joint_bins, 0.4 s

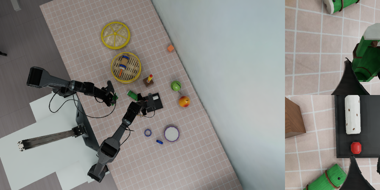R joints 33 132 -114 -9 58 47, 460 -18 66, 33 8 -94, -14 -98 -13, 32. L joints -33 85 -44 -16 24 -26, 272 89 93, 36 -38 -85, 1 -91 41, 38. Camera 407 -88 1199, 5 11 -99, 91 -42 0

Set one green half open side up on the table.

128 128 128 128 128 128 78 148 158 103 97 186 75 80
